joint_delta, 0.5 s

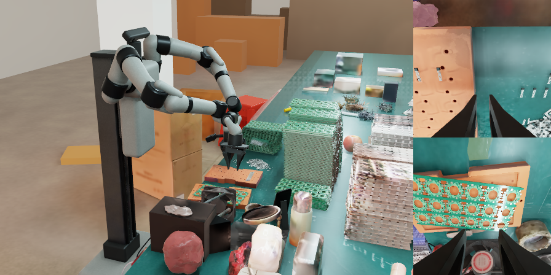R joints -63 31 -74 -95 -20 57 -77, 469 -141 125, 0 -20 -98, 100 -1 0, 33. L joints -75 30 -98 -81 -38 -33 -41, 385 95 54, -1 -1 -100, 2 100 -1, 13. Camera 879 -1673 828, -30 89 -34, 95 32 0

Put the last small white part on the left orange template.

R494496494507507500506501 L523529532557440439546501
